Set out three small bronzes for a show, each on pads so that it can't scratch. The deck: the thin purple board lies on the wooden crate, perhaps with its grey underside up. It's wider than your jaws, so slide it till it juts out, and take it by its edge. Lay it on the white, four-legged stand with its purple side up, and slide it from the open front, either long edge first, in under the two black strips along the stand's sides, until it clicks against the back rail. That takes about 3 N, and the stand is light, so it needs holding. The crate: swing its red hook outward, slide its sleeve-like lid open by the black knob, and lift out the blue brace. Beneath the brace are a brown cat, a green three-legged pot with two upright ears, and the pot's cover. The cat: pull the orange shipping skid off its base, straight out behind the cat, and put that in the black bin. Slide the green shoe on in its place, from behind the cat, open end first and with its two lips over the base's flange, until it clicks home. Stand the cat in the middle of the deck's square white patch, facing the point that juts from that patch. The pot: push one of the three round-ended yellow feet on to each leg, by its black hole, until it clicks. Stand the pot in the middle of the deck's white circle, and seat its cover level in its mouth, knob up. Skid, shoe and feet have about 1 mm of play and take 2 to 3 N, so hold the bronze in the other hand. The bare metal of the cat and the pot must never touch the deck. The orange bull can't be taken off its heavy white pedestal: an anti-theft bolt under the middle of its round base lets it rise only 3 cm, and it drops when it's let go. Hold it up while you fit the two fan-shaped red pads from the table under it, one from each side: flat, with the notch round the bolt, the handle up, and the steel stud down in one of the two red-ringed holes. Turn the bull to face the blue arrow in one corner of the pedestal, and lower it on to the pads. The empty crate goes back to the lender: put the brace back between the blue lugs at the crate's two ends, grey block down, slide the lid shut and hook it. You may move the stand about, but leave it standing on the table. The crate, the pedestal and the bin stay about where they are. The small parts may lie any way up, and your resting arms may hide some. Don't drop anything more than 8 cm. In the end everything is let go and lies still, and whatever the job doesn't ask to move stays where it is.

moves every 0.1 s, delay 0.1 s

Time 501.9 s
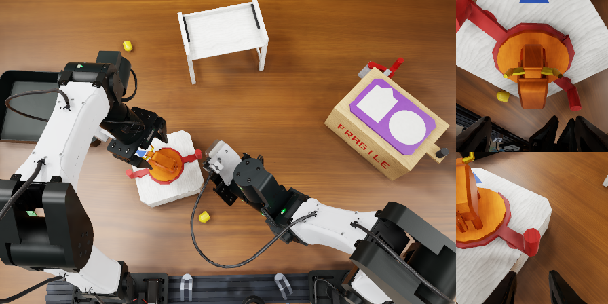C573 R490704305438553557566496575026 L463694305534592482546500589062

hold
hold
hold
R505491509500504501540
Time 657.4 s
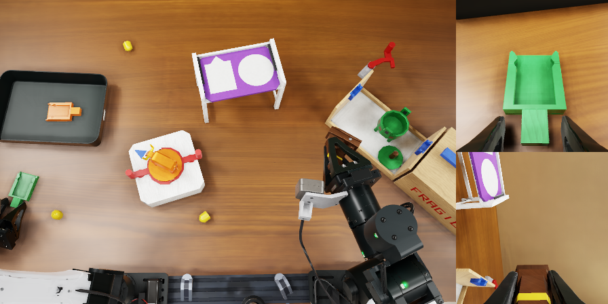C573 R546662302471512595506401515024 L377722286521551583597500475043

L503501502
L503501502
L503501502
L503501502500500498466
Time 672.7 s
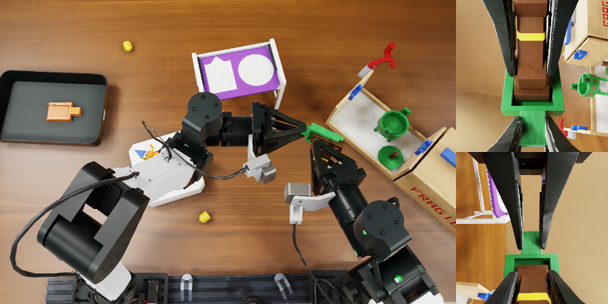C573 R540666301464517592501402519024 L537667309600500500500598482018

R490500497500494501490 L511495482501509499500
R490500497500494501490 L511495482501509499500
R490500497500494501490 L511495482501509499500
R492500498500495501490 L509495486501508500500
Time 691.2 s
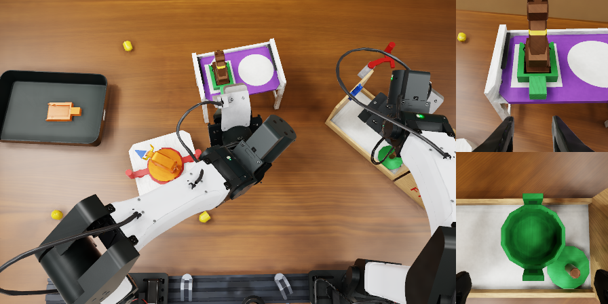C573 R592697324534587535571500430091 L500683329481548586598502520029

L502497502
L501498501
hold
hold
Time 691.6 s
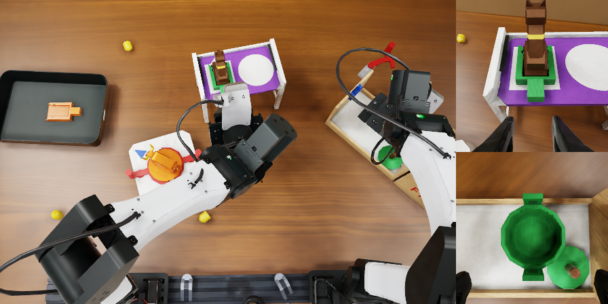C573 R592697324534587535571500430091 L501682330482548586598501520029

hold
R501506499
R503512498498500500500
R505521499497500500500
R507529499496499500500
R507532499496499500500
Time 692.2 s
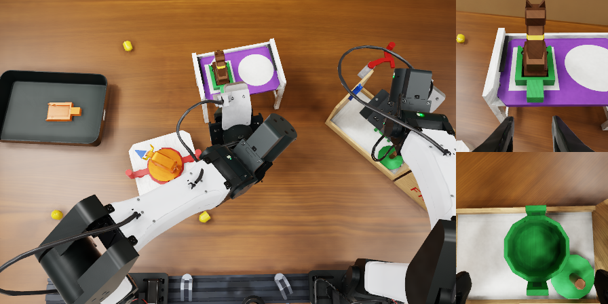C573 R593698327535586538570502429091 L501682330482548586598501520029

R506535495494498500500
R504533494494498500500
R503530494494497501500
R502527493494498501500
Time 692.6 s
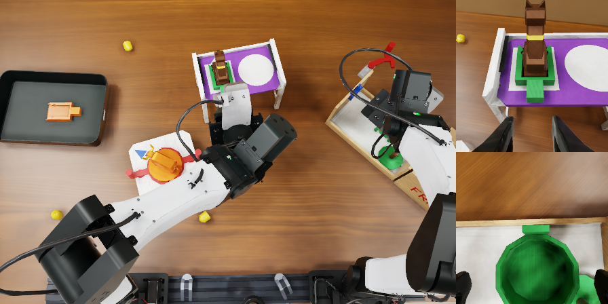C573 R597705330537585538570502428091 L501682330482548586598501520029

R501525493495498501500
R498522492495497502500
R497520490495497502500
R496514492496498502500
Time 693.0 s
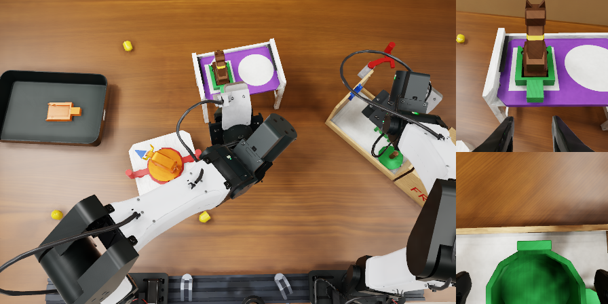C573 R599708331537585537570501428091 L501682330482548586598501520029

R495509495497498502500
R495508494498498502500
R495508494498498502500
R495508494498498502500
R495508494497498502500
R495508494497498502461
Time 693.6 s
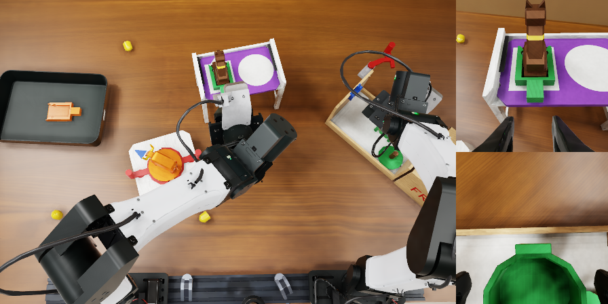C573 R599709331537585537570501428091 L501682330482548586598501520029

R495508494497498502461
R495508494497498502481
R496508494497498501488
R496508494498498502488
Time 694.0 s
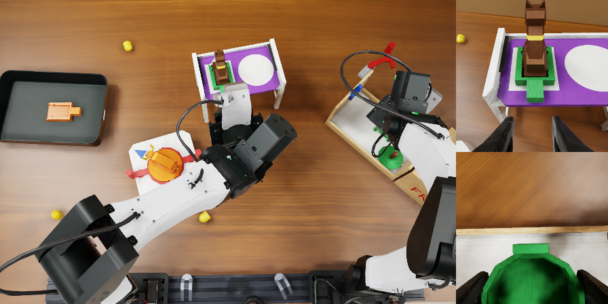C573 R599709331537585537570501429064 L501682330482548586598501520029

R496508494498499501488
R497494497500499501490
R498481501502499500490
R498476501
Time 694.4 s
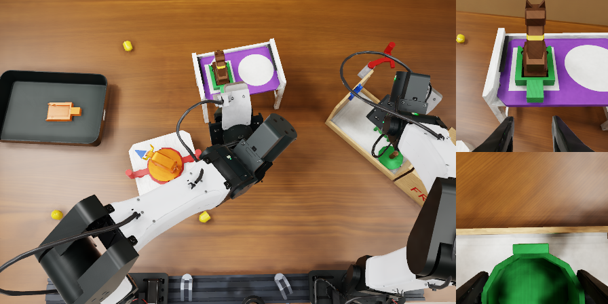C573 R599709331537585537570501429064 L501682330482548586598501520029

R499472503502499500490
R500471504502500500490
R501469505503500499490
R503471507504501498490
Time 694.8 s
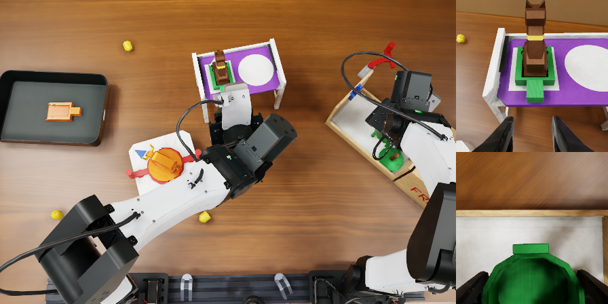C573 R597708327533589532571499430064 L501682330482548586598501520029

R504472511506501497490
R505473514508501497490
R505474513508501497490
R505475513508501497490
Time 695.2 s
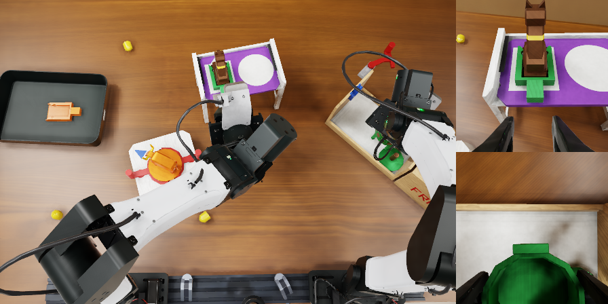C573 R596707326532590530571497430064 L501682330482548586598501520029

R505475513508501497490
R504477511507501497490
R503484507504501497490
R503493502
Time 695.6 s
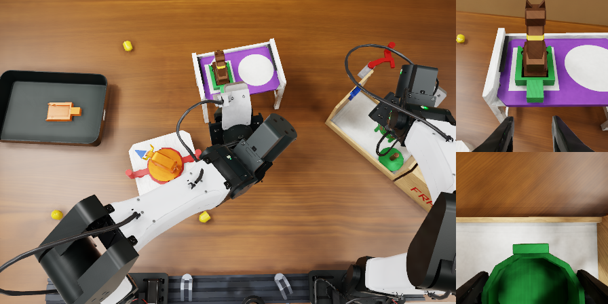C573 R597702329534587535571501430064 L501682330482548586598501520029

R502499499
R502501498
hold
hold
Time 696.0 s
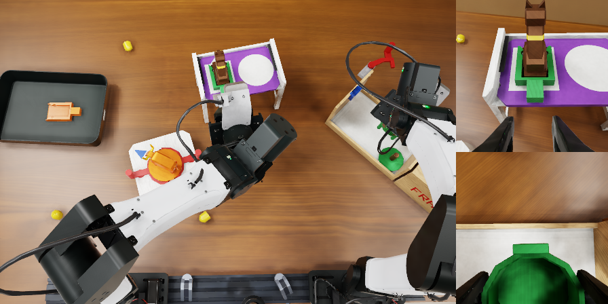C573 R598701330535586536571500429064 L501682330482548586598501520029

hold
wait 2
R502514495497501500490
R504527490494502498490
R505533491495502498490
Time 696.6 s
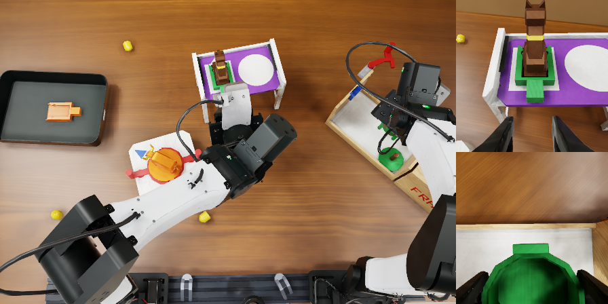C573 R598701330536586536571500429064 L501682330482548586598501520029

R505539492495502498490
R503537492495502499490
R502533492496502499490
R501528491496501500490
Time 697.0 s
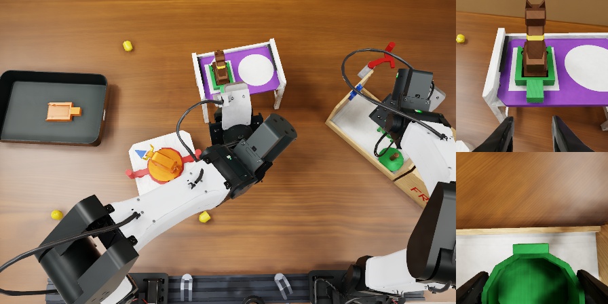C573 R600707330539585535570498428064 L501682330482548586598501520030

R500524491495501500490
R499511497498500501490
R498500504502500502490
R498500504
R498500504
R498501504502499502514
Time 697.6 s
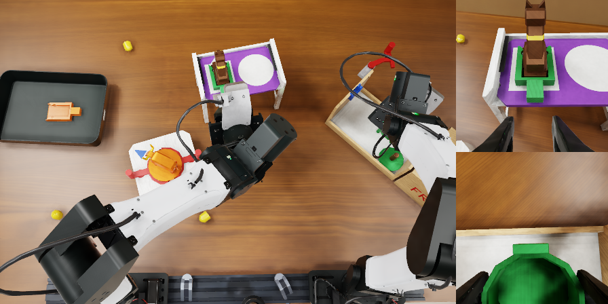C573 R600709330540585535569498428064 L501682330482548586598501520030

R498501504502499502514
R498501503501499502510
R498501503
R498501503
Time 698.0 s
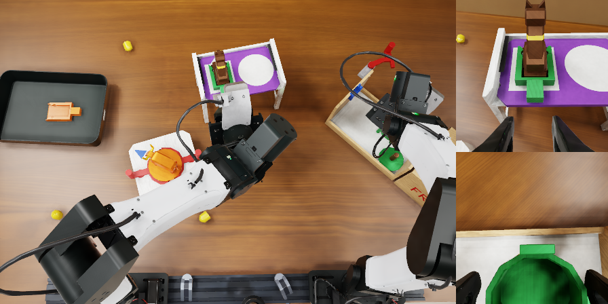C573 R600708330540584536569498428077 L501682330482548586598501520030

R498501502
R497504499500499502500
R496506498499499503500
R496507496498499503500
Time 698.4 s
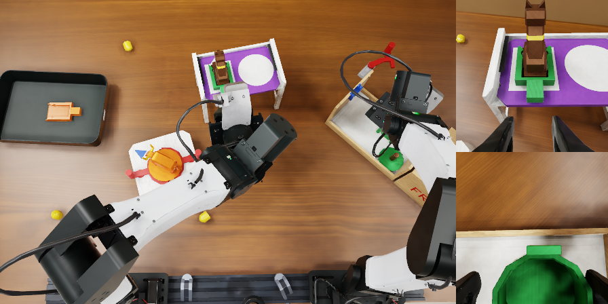C573 R599708331538585537570500428077 L501682330482548586598501520030

R494509494497498504500
R493511493496498504500
R493512492496498504500
R495511492496499503500
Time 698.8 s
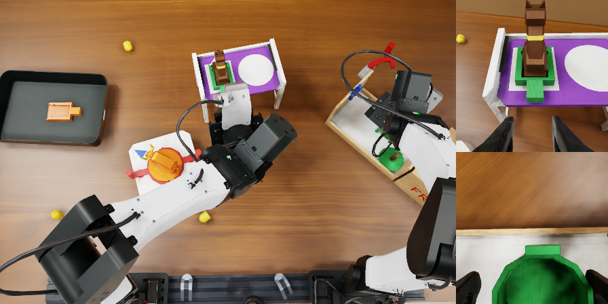C573 R599708332536585538570502429077 L501682330482548586598501520030

R497510493496499502500
R497510492496499501500
R497510492496499501500
R497510492496499501500
R497510492496499501500
R497510492496499501500
R498510492496499501500
R498510492496499501500
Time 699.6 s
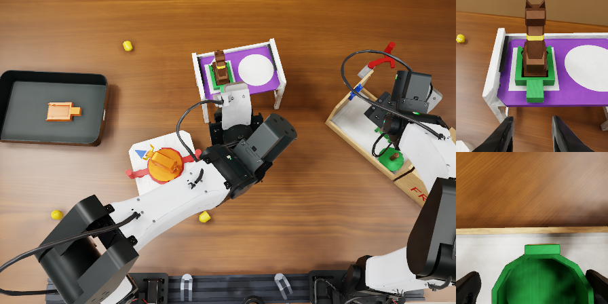C573 R598709332536585538571502429077 L501682330482548586598501520030

R498509493497500501500
R500506495
R501504497
R501502499
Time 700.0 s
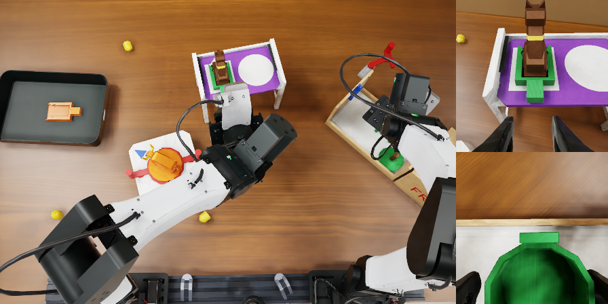C573 R598710330534587537571502430077 L501682330482548586598501520030

R501502499
R501502499
hold
hold
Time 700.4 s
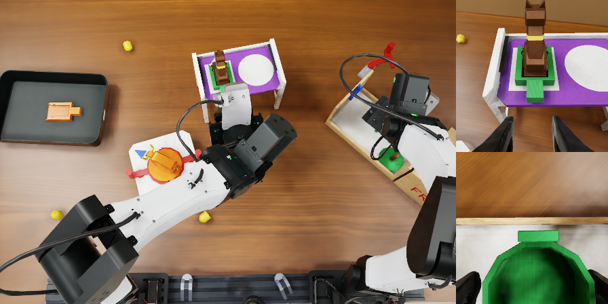C573 R598711330534587536571501430077 L501682330482548586598501520030

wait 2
R501500499500499500500
R501501497
R500500498
R499498500
R499496502
R499496502
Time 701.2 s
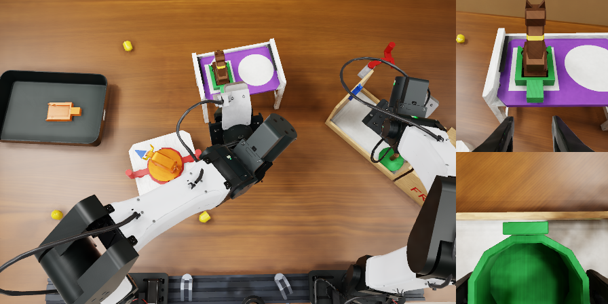C573 R598712328534588534571500429077 L501682330482548586598501520030

R499495503502499499475
R500495503502499499475
R500495503502499499487
R500495503502499500488
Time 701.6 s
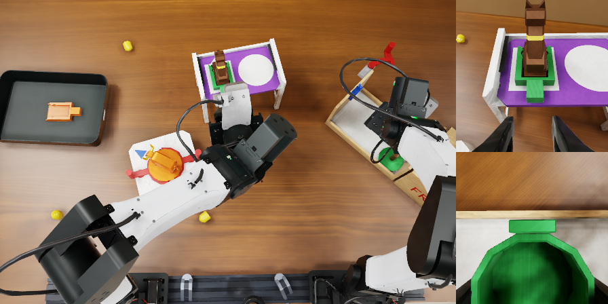C573 R598712328534588534571500430064 L501682330482548586598501520030

R500495503502499500488
R500495503
R500495503
R500495502
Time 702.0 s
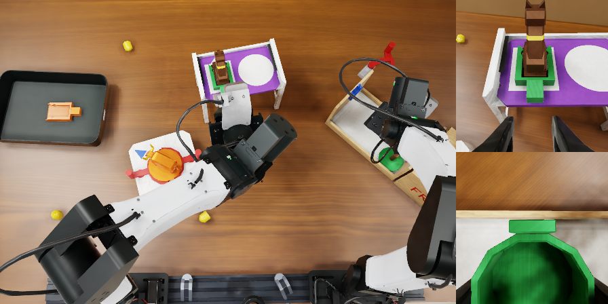C573 R598712328534588534572500430064 L501682330482548586598501520030

R500496502
R500497502
R501498501
hold
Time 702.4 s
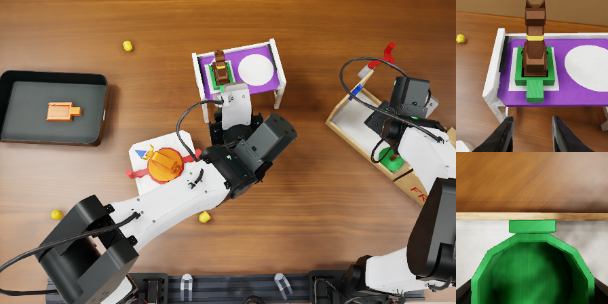C573 R597712329533587536572501431064 L501682330482548586598501520030

hold
R501492505501500499490 L496507491497503502526
R502485509503500499490 L493513483494507504526
R502481509503500499490 L488513471492512504513
R502478509 L487509463491516504500
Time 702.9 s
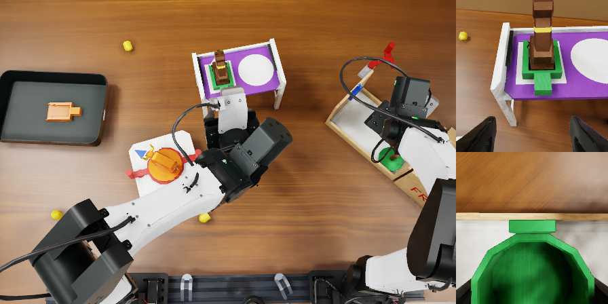C573 R598711329533587536572501431064 L498684327483549585598503518055

R502480509 L491505469492514503500
R498479509 L492506468492515504500
R494477508502500500490 L490511464490517505500
R492475509 L487512461490518505500
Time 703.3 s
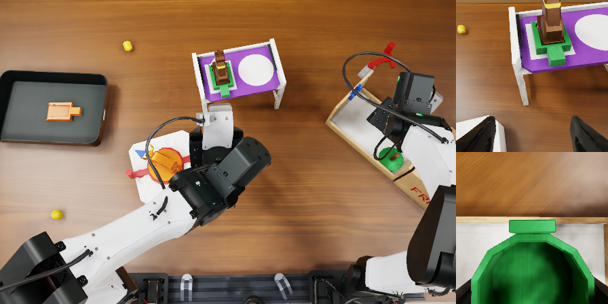C573 R598707329533587536572501431064 L493683317493554584600505505056

R490471509503500502490 L489510461490519504500
R486469508502499503490 L489512459489520505500
R486471508502500503490 L492514463490519505500
R481469508501500505490 L490514464489520505500
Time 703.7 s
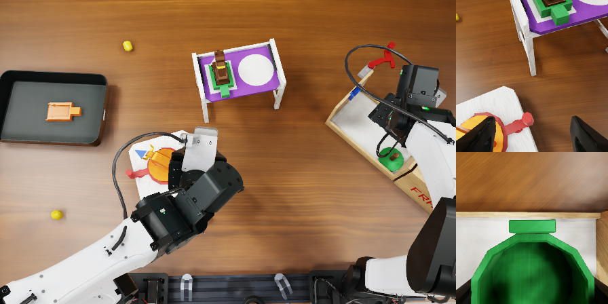C573 R596701328532588534572501431064 L487684304504561579599508489056

R476468506499500508490 L487516463488520505500
R479473507500500507490 L491515471490517504500
R474479507498501510490 L494516470490519504500
R466487502492501512490 L491521466488521506500
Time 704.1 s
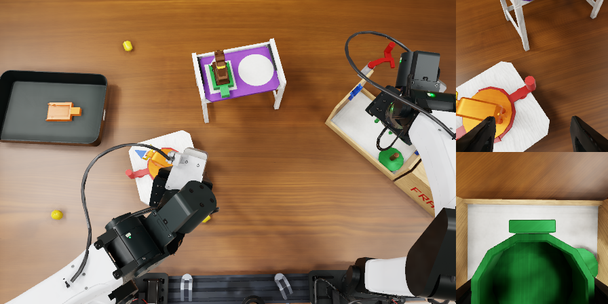C573 R590694327526592530573502431064 L482685294516567573595509471056

R459487502491502515490 L490524463487523506500
R456489504491502516490 L495524464486525504500
R455491502491503517490 L498527465486527505500
R454492501491503517490 L500529465485528505500
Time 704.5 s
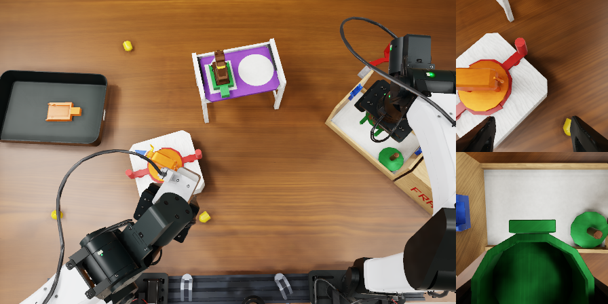C573 R580688325514597519572504431064 L477690284525575561588509453056

R453495500491503518490 L503530467485529504500
R453497499490503518490 L504531468485529504500
R452500498489502518490 L507531471486528503500
R451502498489502518490 L508529474487527502500
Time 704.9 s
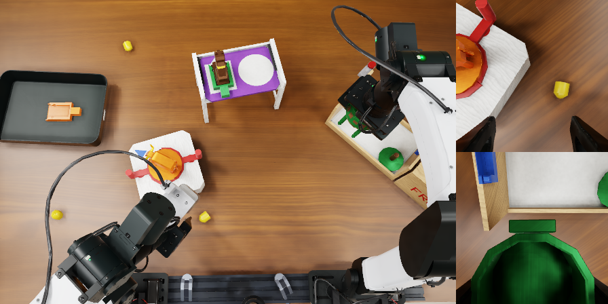C573 R567685323498599510570509429064 L476697276534583545574506433056

R451505496489502518490 L509527481489521502500
R451507495488502518490 L509525485491517501500
R463506497490502514490 L507518490493511500500
R468508496491502512490 L506514493495507500500
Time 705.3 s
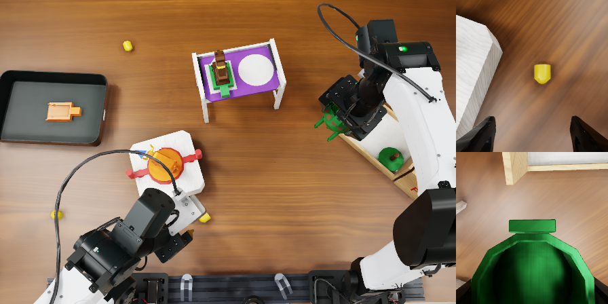C573 R555686322484599501568512428064 L477704272538587532561502421056

R471510495491502511490 L506512496497504500500
R471512493491501510490 L505513496497503501500
R473514491490501509490 L504513495496502502500
R480514491491501507490 L502511495496502502500
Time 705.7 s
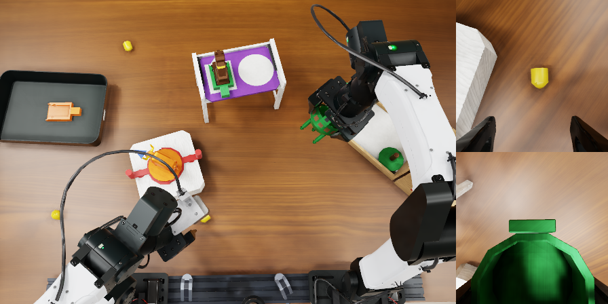C573 R549687321475597498566515426064 L479706273540586531559502419056

R482515493492501507490 L502510497497501501500
R483516494492501506490 L502509498
R483516494492501507490 L502509498
R482516494492500507490 L502509498497500501500
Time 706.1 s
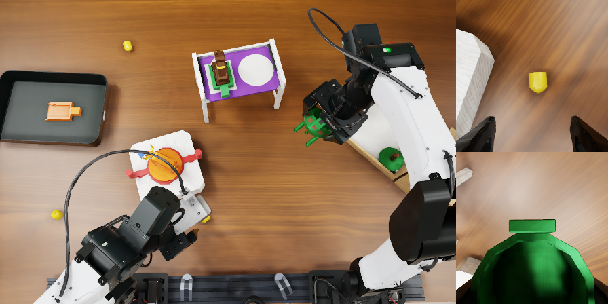C573 R546688320470595496564517425064 L480707273540586531558503418056

R482516494493500507490 L502508498
R482516494493500507490 L502508498498500501500
R485514493492500505490 L501508497
R487511494493500504490 L500508496497500501500
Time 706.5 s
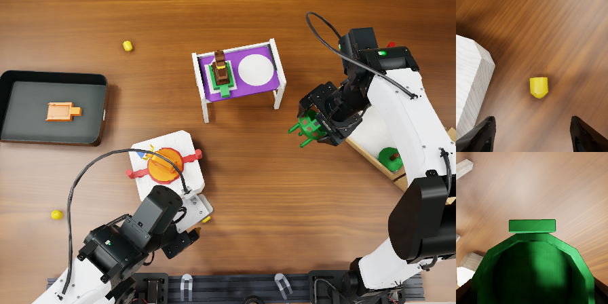C573 R543690320466594495563519425064 L481707274541585532557503418056

R489510495493500503490 L499508496496500501500
R490510495494500503490 L499508496496500501500
R491510495494500502490 L500508496497500501500
R491510495494500502490 L500507496497500501500
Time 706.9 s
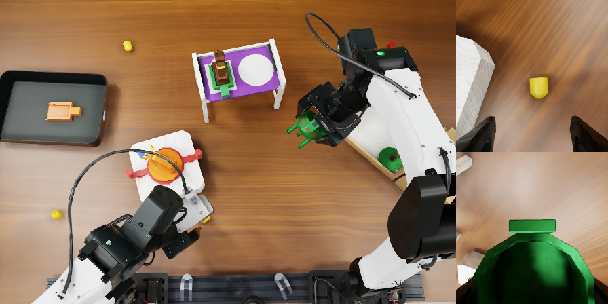C573 R543691319464593494563519424064 L481707274541585532557503418056

R492509495495500502490 L499506496497500501500
R495506497496500502490 L500503497
R498502498 L500502497
L501501498
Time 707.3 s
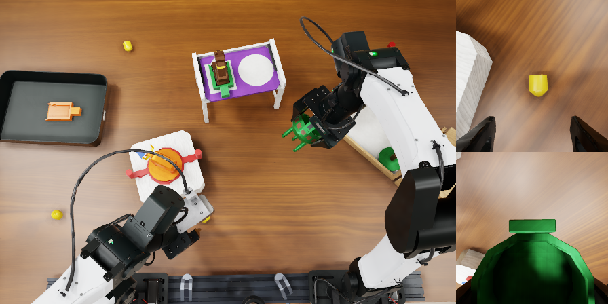C573 R541693318463592490562517424064 L481708274540586531558503418056

L501501498
L501501498
hold
hold
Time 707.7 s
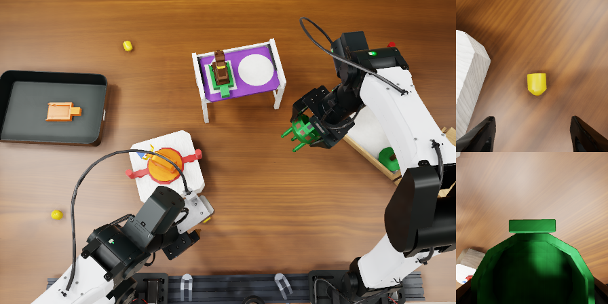C573 R540693318462592489562517424064 L481709273540587530558502418056

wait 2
L501503501500499500500
L502507502500498500500
L505513504500496500500
L507518505500494500500
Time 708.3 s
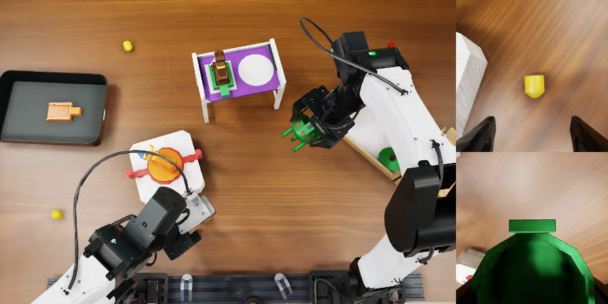C573 R540693318462592489562517424064 L482710273541586530558501418056

L507521506500494501500
L505522507500493502500
L502519508501494503500
L500516508501495503500
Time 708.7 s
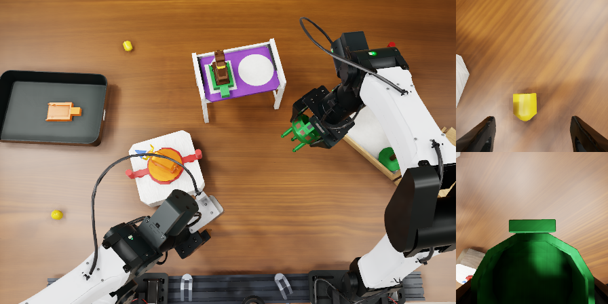C573 R540693318462592489562517424064 L487717274541586530560499420056

L500513508502496503500
L501512508502497502500
L499509507502497502500
L497507506502498503500
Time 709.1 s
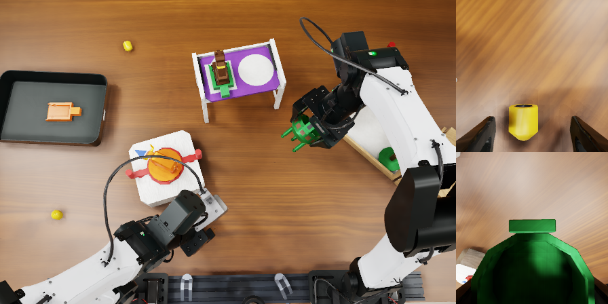C573 R540693318462592489562517424064 L488722275540587530561499421056

L498503505502498502500
L499500505502499501500
L499499504
L498499504
